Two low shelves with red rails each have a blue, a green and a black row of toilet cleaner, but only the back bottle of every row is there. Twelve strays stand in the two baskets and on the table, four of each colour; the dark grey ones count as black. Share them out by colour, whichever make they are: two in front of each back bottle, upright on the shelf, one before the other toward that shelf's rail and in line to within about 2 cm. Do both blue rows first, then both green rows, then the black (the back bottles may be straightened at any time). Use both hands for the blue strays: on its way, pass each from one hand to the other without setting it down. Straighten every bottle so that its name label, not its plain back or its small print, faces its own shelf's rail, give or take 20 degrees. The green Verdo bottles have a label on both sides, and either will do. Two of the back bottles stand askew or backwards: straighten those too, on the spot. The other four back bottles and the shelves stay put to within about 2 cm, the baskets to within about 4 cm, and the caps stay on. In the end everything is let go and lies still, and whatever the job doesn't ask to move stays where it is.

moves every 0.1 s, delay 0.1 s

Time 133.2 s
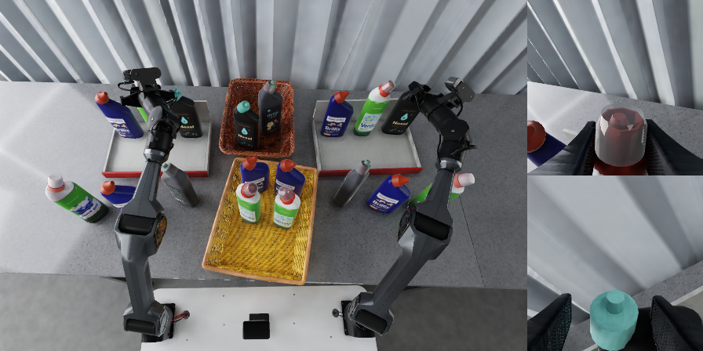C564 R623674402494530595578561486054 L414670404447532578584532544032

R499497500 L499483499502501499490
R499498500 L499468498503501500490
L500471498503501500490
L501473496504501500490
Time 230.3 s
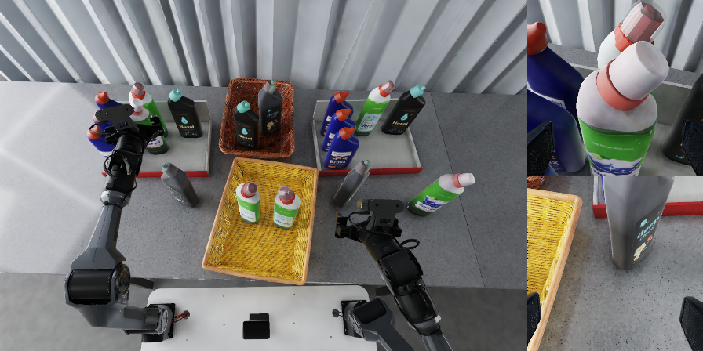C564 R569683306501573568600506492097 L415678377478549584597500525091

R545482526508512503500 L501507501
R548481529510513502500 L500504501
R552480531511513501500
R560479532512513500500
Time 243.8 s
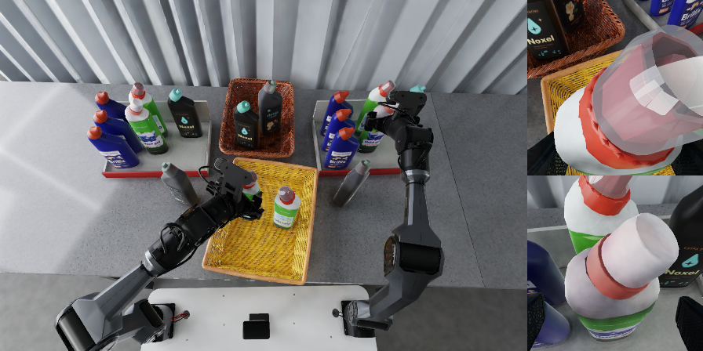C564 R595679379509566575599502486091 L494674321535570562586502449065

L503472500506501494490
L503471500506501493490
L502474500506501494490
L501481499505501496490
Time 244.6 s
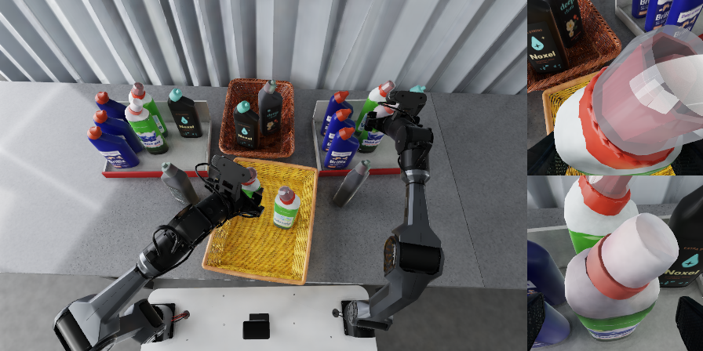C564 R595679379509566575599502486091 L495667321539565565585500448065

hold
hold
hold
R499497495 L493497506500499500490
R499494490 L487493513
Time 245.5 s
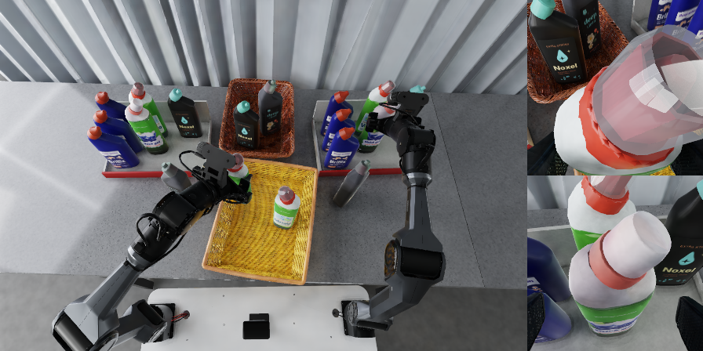C564 R595677376509565575599502486091 L486662330537563569588500452065

R499500496 L451495550503491496490
R499500497 L451495550504491495490
R499500497 L449496547504489494490
R499500497 L447497544504489494490
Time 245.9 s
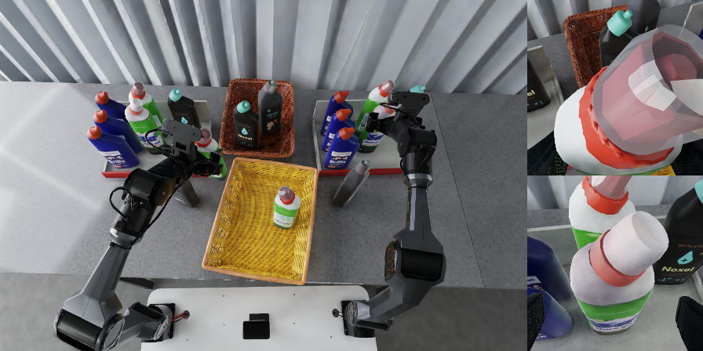C564 R595676376509565575599502486091 L465661348529559575593500464065

R499500497 L443501537502488494490
L440504532499487494490
L440508525496487494490
L441512520494487494490
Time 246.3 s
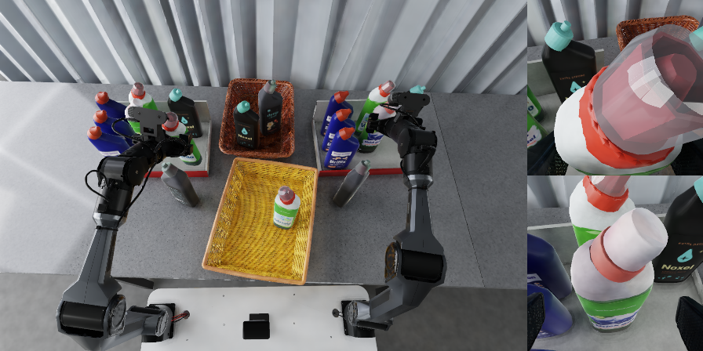C564 R595676375509566575599502486091 L446663359519559579597498478065

L446515515494488495490
L450517513495490496490
L460519513497493498490
L466521513498495499490
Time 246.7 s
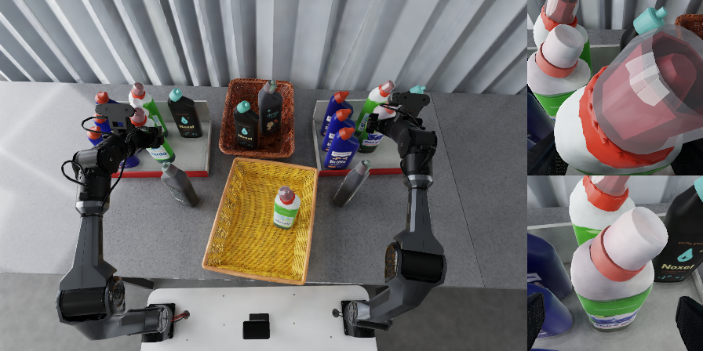C564 R595676375509566575599502486091 L422670365505564577600498495065

L476520513499497500490
L482519512499498500490
L489517509499499499490
L493514506499499499490
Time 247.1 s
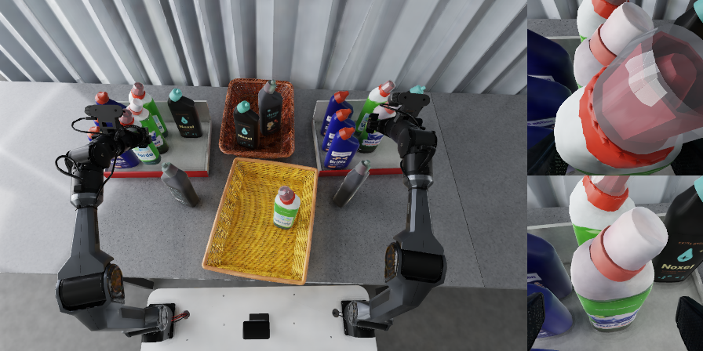C564 R595676375509566575599502486091 L413677369500566575600502498065

L499507503
L503502500
L505498499501501497490
L506497498501501497490
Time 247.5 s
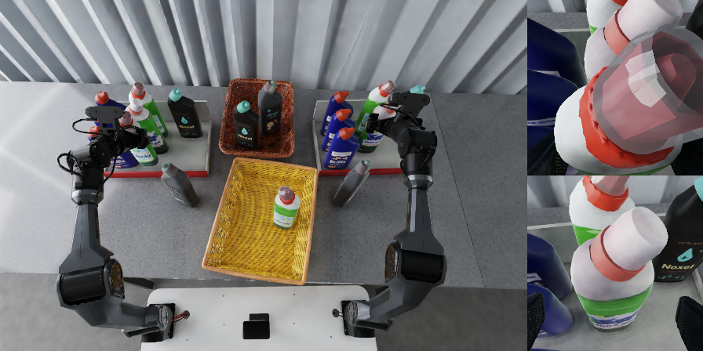C564 R595676375509566575599502486091 L411680370499567574600504499065

L506497498501501497490
L507497498501500496490
L506497498501500496490
L505496499501500497490
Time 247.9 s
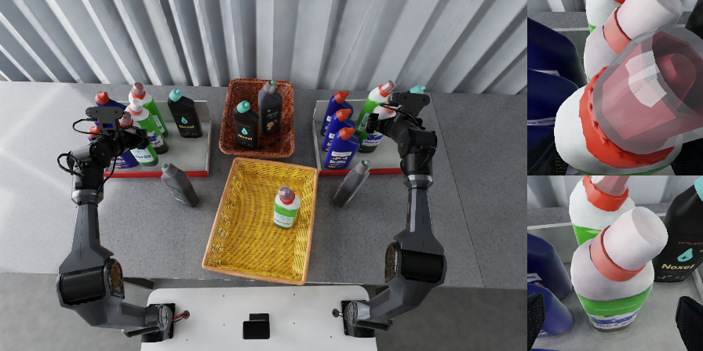C564 R595676375509566575599502486091 L411681370499567574600503498065

L504495499
L503496499
L502496499
L502498500
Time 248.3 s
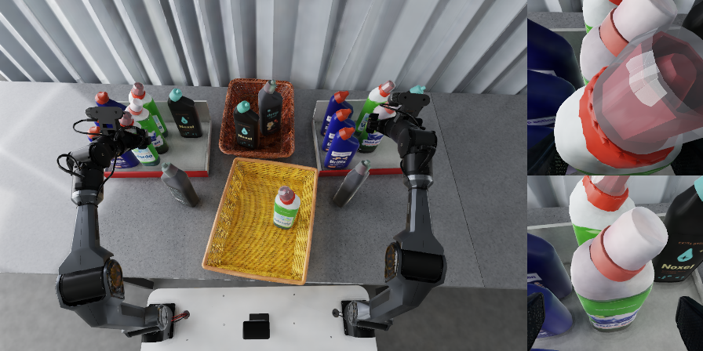C564 R595676375509566575599502486091 L412680370500566575600502498065

hold
hold
hold
hold
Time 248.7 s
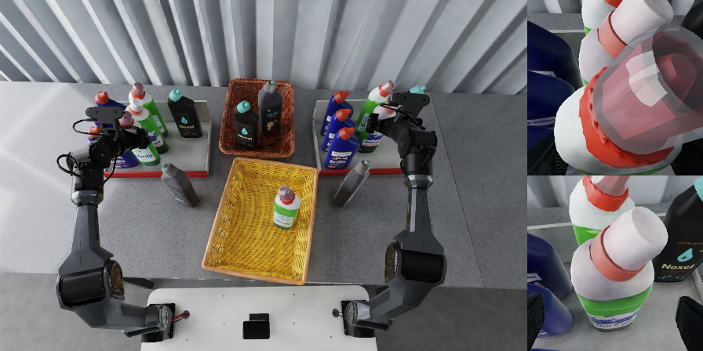C564 R595676375509566575599502486091 L412680370500566575600501498065

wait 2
L500507502
L500515504
L500518504
L500520502
L500517501
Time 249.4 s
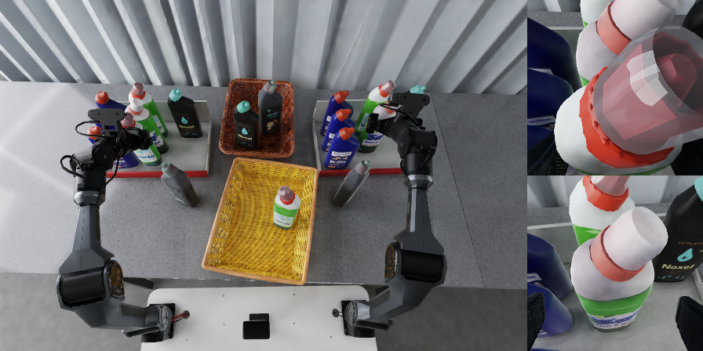C564 R595676375509566575599502486091 L412683370500566575600501499065

L500514501
L500510501
L499508501
L500514499497501500490
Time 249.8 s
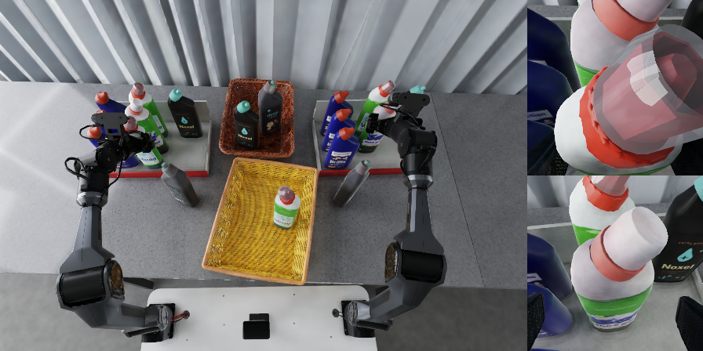C564 R595676375509566575599502486091 L412686370501566575600500499065

L501522497493502500490
L502528495491502500526
L502532493489503499526
R496496493501501500500 L502522486490502499522
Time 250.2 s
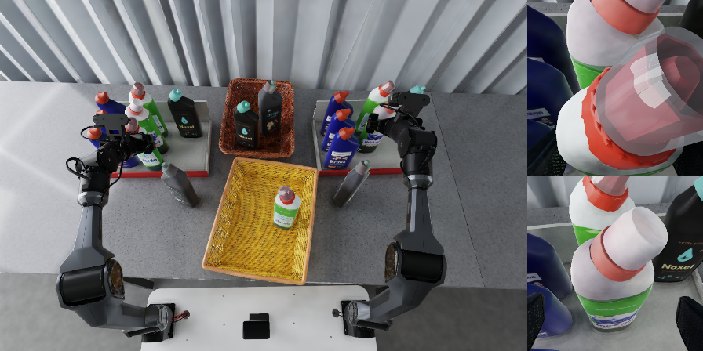C564 R595676375509566575599502486091 L413687370501566575600501498076

R491492485502503501500 L502515479490502499505
R484485471504505502500 L500505474492501500500
R478480463506505501500 L498500471493501500500
R472478455508504501500 L497501475494500500500
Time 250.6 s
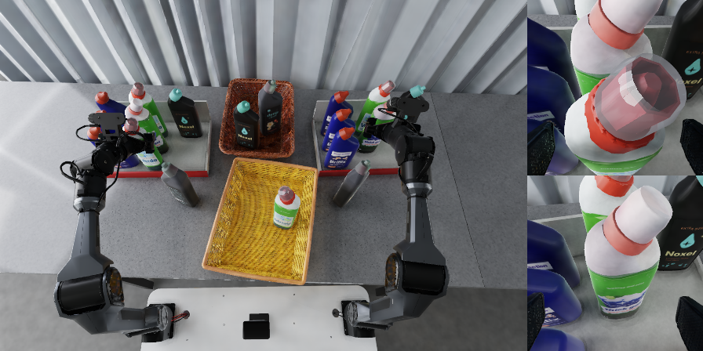C564 R589673366510565575598506482091 L413678366501562578600501498090

R467478452509503500500 L496506480494500500500
R463483450508501500500 L498519487491500499500
R461487450507499499500 L498529491489500499500
R459497451504496499500 L498536494487501498500
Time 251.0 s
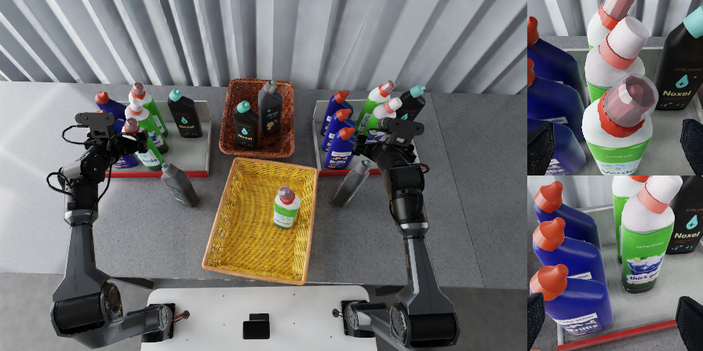C564 R575665347510557582598510481091 L413670362500557582600502499090

R458505451502494499500 L498537495487501499500
R457516451499492498500 L498537496487501499500
R456522452497491497500 L498536496488501499500
R456527455496490496500 L498533497489501499500
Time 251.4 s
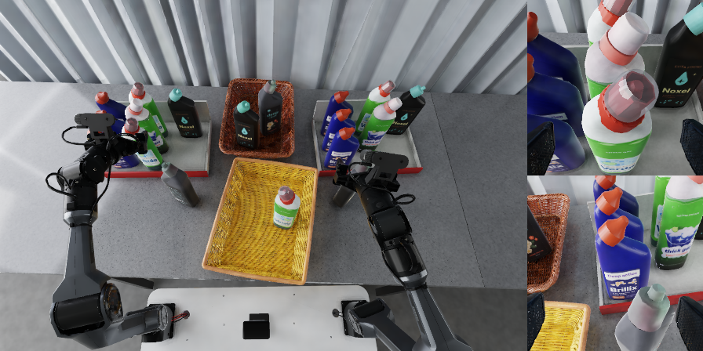C564 R561664330500554584599514491091 L413671362500559581600501499090

R456529458496489496500 L498527498491501500500
R459531462497489494500 L499517499495501500500
R461531466499489492500 L500507499
R462535474501491488500
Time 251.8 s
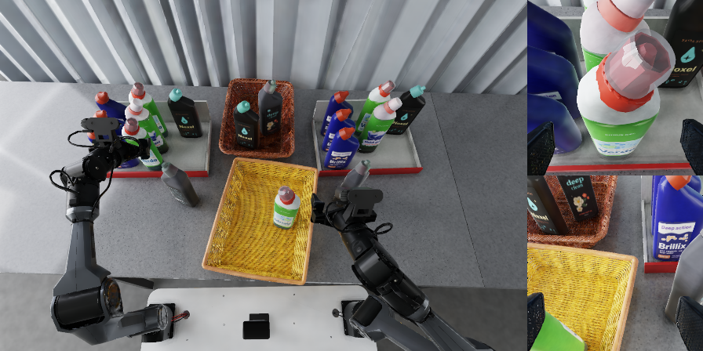C564 R544671312484556581598517507091 L412679361501566575600500498090

R462539480504494484500
R465540489508498483500 L500498501
R467539497511502482500 L500498501
R473534507512505484500 L500498501
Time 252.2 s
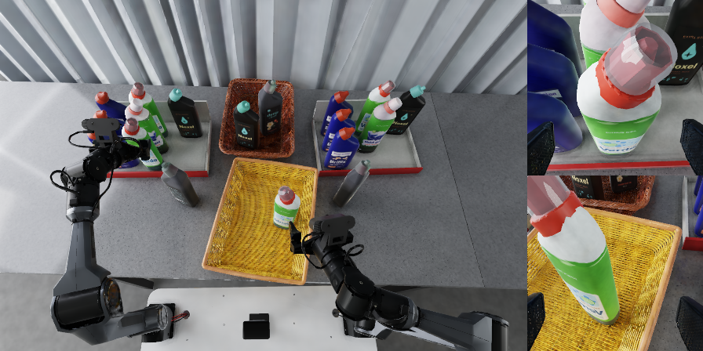C564 R529683301477556580597512520091 L412679361501566575600500498090

R478530514512506486500 L500498501
R486522520510505489500 L500498500
R491514522508503492500
R497508520508502491500
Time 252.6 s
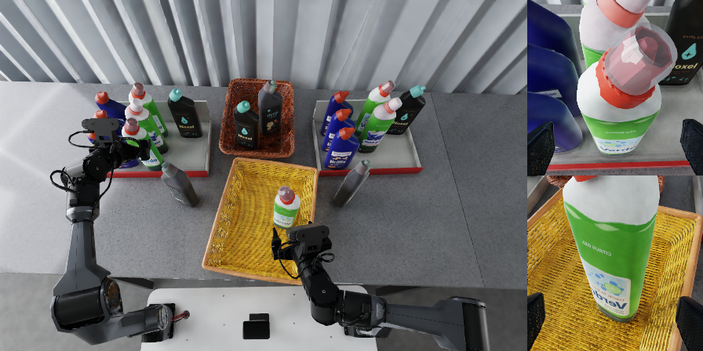C564 R521691302479554581598510518091 L412679361501566575600500498090

R503505517508503490500
R506503515508503488500
R508503514507504488500
R508503514507504488500
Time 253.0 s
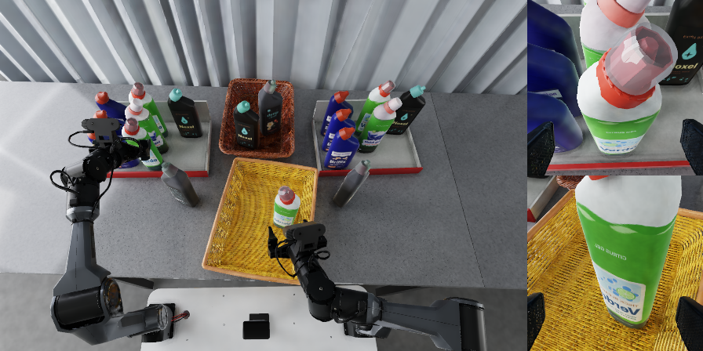C564 R520692303477553581597512520091 L412679361501566575600500498090

R508502514507504488500
R507501512507504489500
R507499509506503492500
R506498505504502495500
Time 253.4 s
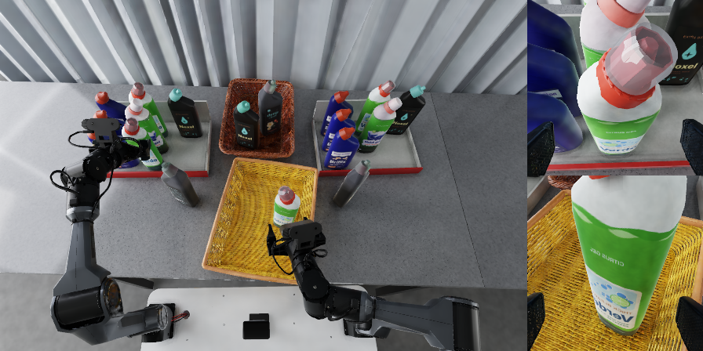C564 R520693305483551584598503518091 L412679361501566575600500498090

R504498502502501498500
R502499501
hold
hold
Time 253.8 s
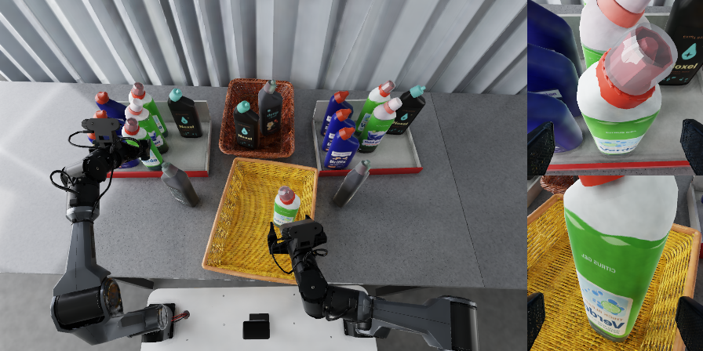C564 R521693306484550585598501518091 L412679361501566575600500498090

hold
R499506509
R497512517
R494516524
R490517527
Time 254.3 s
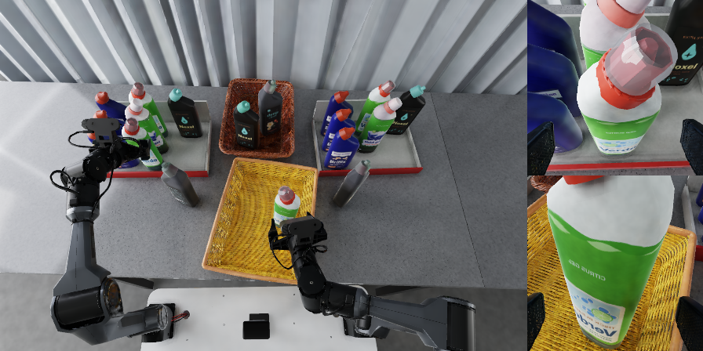C564 R522695310487550585599498516091 L412679361501566575600500498090

R490513524
R491510520
R493505512
R494502508500500503500
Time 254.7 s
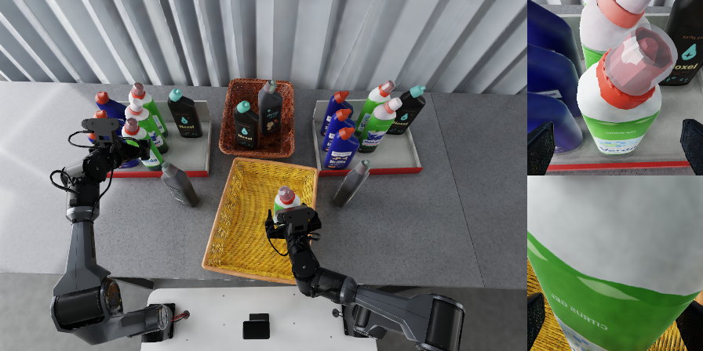C564 R520700318486550585598497517091 L412679361501566575600500498090

R496499503500500503460
R497498501500500504460
R497497500499500504460
R499497499499501504460
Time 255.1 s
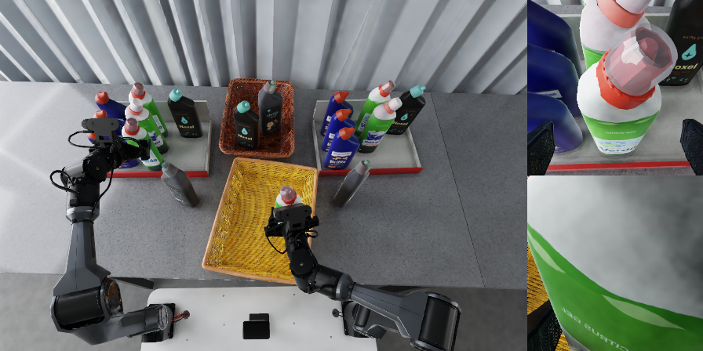C564 R519701319486550585598497518062 L412679361501566575600500498090

R499497499499501504460
R499497500499501504460
R499474501502500504490
R498451503506499504490
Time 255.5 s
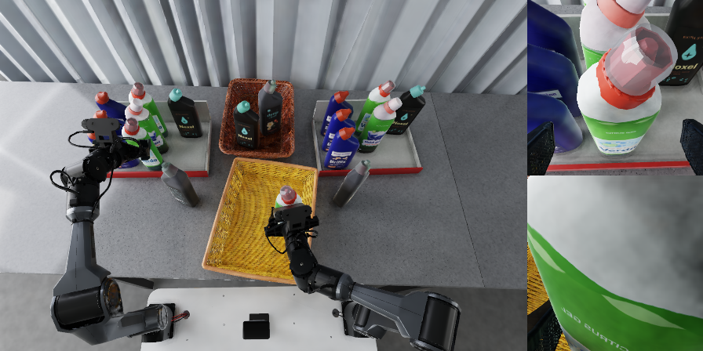C564 R519701319486550585598497518062 L412679361501566575600500498090

R498446502505499504490
R499443501504499504490
R502448499502500503490
R504453498501500502490
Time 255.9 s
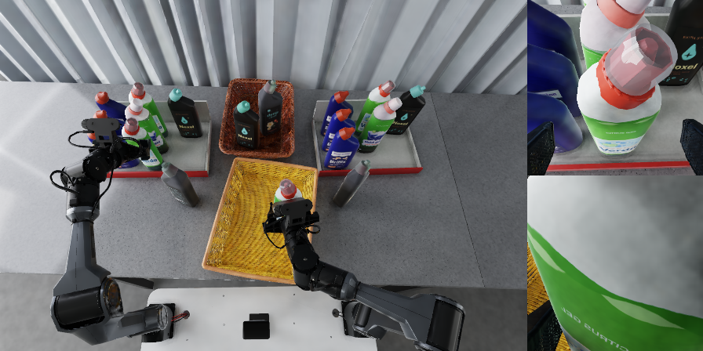C564 R518692320485551585598499518062 L412679361501566575600500498090

R503462498
R500469499503499503490
R498475500505498503490
R496476501505497504490
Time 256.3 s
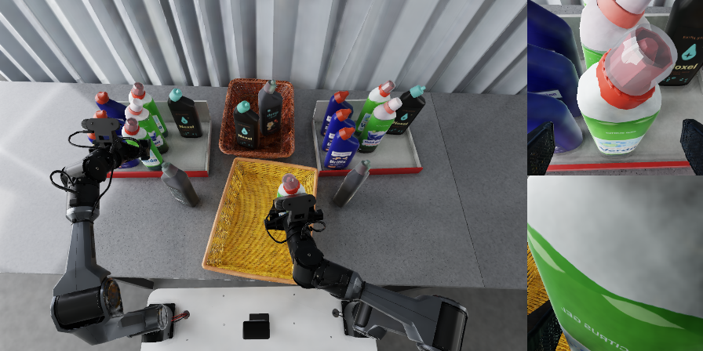C564 R520687319489555583599497514062 L412679361501566575600500498090

R495477501506496504490
R494477501506496504490
R494479501505497504490
R494484501504497503490
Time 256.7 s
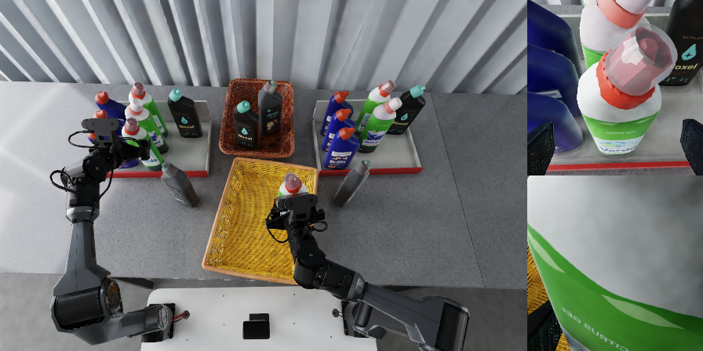C564 R520684319488552584599499515062 L412679361501566575600500498090

R495491500503497501490
R496497500
R497500500
hold
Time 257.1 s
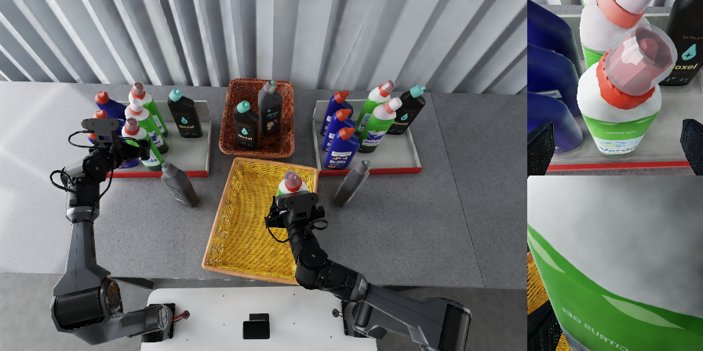C564 R519681319485550585599500517062 L412679361501566575600500498090

hold
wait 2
R505492504500499501490 L503493496499497500510
R509482509501498502490 L506486492498494500510
R518468518503497503490 L513481490497491499506
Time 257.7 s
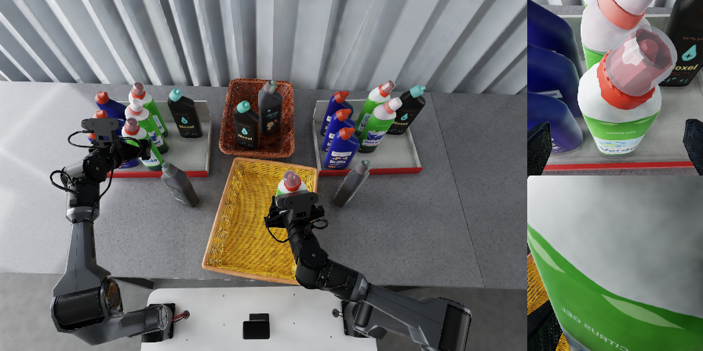C564 R519681320484550585598499518062 L412678361500566575600500499096

R524457524504496505490 L518480488496489500500
R529449528507496506490 L527483489496489501500
R529445530509495506490 L534486491497490502500
R528441530512495508490 L546492499499495504500
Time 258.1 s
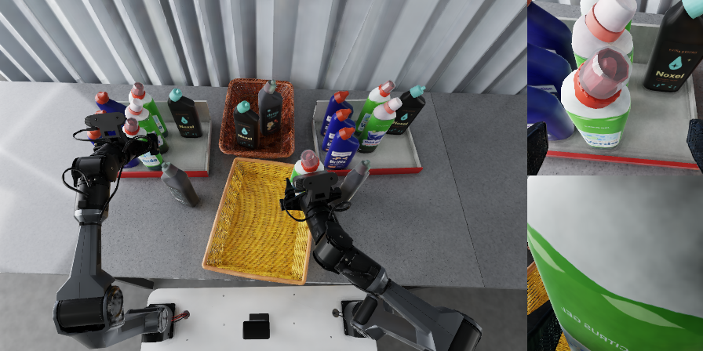C564 R531667330483545588598500519062 L422670358493568573599499511099

R526436531515495509490 L555496507501499507500
R527432531519496511490 L562499515504503508500
R528428532522497512490 L565503521506506509500
R531428531523499512490 L565507522508508507500
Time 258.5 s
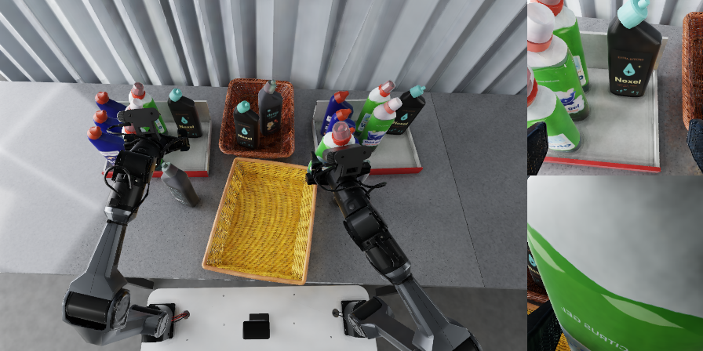C564 R546652340484535592599499517062 L444668360493565576600502507099

R533428531524500511490 L565507524510510506500
R536436526522501508490 L566508524511510504500
R539441522521503505490 L566509523512510503500
R540454517515503502490 L565511523511510502500
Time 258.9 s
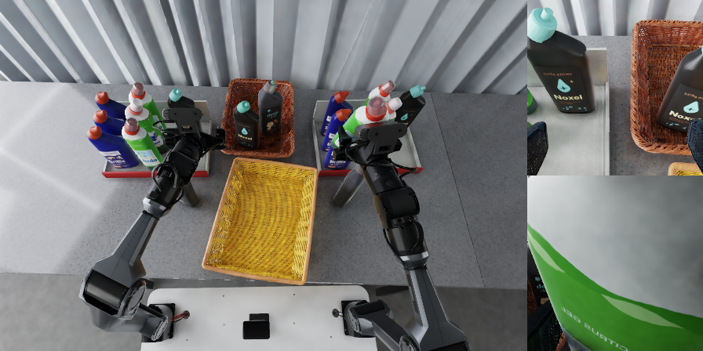C564 R561642349489526596599495513062 L467673366503557582600502496099

R541464514511503500490 L563512523511511501500
R539479513505500501490 L553513523509509501500
R536492514501498502490 L543514523507507501500
R531505518499495506490 L526512521505504502500
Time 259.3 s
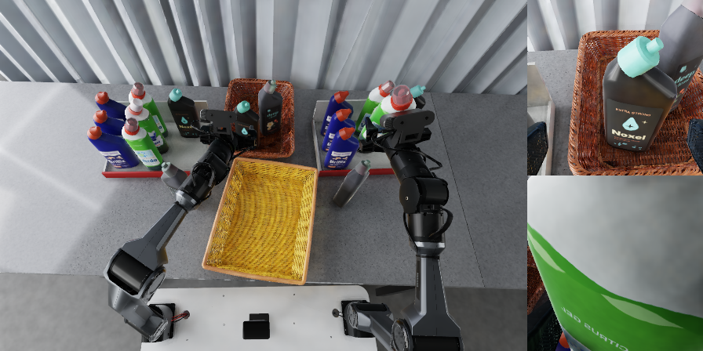C564 R577644352494534594598484512062 L487681374514552584599498485099

R527513521499493508490 L513509519504502502500
R522518524501491511490 L503501512504501503500
R518519526503490512490 L498493507504500504500
R514521525504491512490 L496489503504500504500
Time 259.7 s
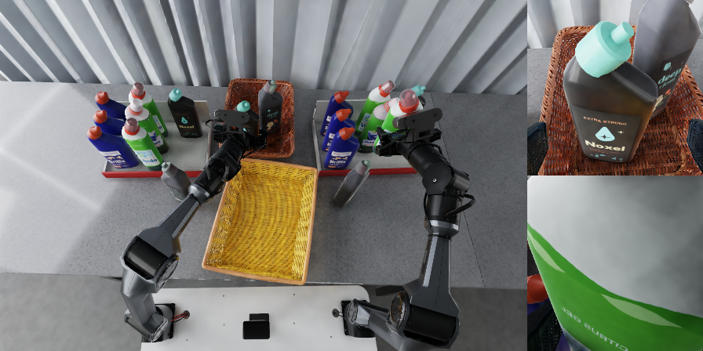C564 R588660357486549586596484525062 L492686378517552584598497483099

R511525523503492511490 L495487502504500504500
R507522521503494510490 L494489501504499504500
R503517519504496510490 L494489501504499504500
R500507516506498511490 L494491501503499503500
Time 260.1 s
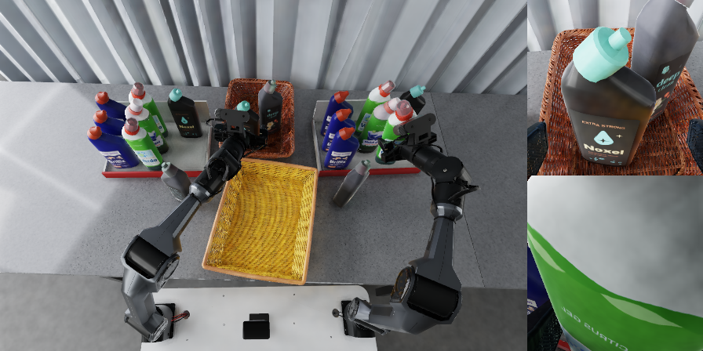C564 R594679361479559578592484537062 L491685378516551585598498482099

R497501514507499511490 L495492501502499502500
R494487512509502512490 L496494500
R492476511511503514490 L497496499
R491469510512504515490 L498498499
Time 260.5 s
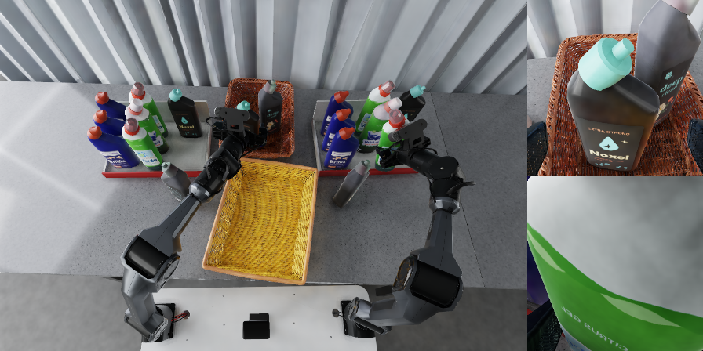C564 R596687362477563574589484542062 L491684379515550585598500483099

R491467510512505515490 L499499499
R491467510512505515490
R491467510512505515490
R491468510512504514490
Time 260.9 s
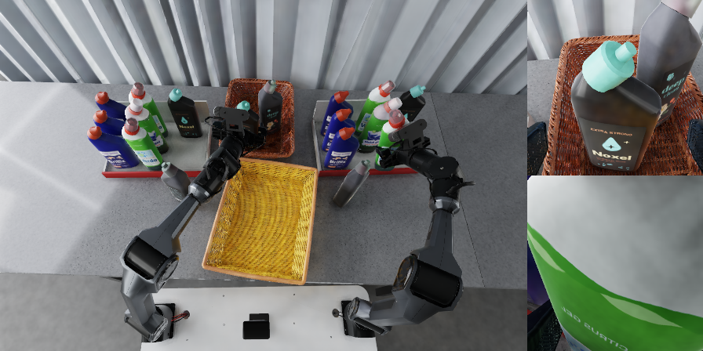C564 R596687362477562575590484541062 L490683378515550586599500483099

R491471508510504513490
R490475506509503512490
R490480505507501510490
R491486504505501509490
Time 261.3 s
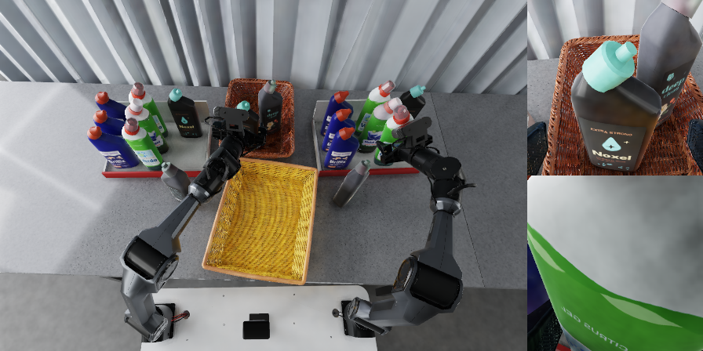C564 R595681364476556580592486537062 L490683378515550586599500483099

R493492503503500507490
R495495502502500505490
R497497501501500503490
R498499501
